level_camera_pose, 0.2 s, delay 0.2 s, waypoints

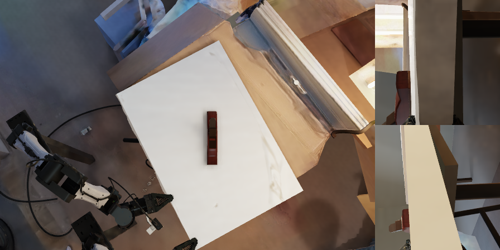R 20 1395 -168, 68 17 71, -14 98 -10, 21. L -66 1395 -18, 95 16 27, -14 99 -7, 20. Camera 1406, 0 98 18, 100 0 0
R505849208568517571486598490021 L483849246595516527486599493020

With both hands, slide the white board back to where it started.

R506846223558514580491599489011 L480851258590518541482598497010
